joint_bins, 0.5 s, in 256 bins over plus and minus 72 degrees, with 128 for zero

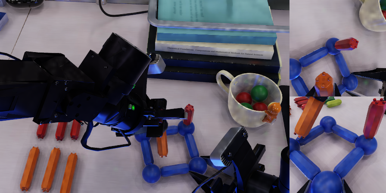R joints 17 105 17 64 -37 -16, 290 -95 20, 48 80 -36, 85 -52 -1, 34. L joints -42 100 67 -17 5 -36, 326 -15 87, 37 -49 -79, -22 -87 44, 17. Camera -41 -26 609, 63 6 -77, 10 -100 0

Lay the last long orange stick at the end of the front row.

128 128 128 127 128 128 0 136 133 150 77 131 130 0
